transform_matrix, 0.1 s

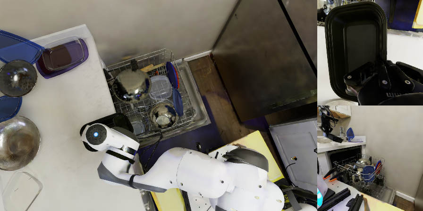R 379 421 113, -5 10 -99, -100 -1 4, 3. Camera 276 224 1160, 17 -8 -98, -41 -91 0
matrix: 0.004 -0.999 -0.045 0.379 -0.995 -0.008 0.104 0.421 -0.104 0.044 -0.994 0.113; gripper: 0.003

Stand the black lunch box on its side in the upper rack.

matrix: -0.081 -0.990 -0.114 0.393 -0.977 0.057 0.205 0.388 -0.196 0.128 -0.972 0.126; gripper: 0.000
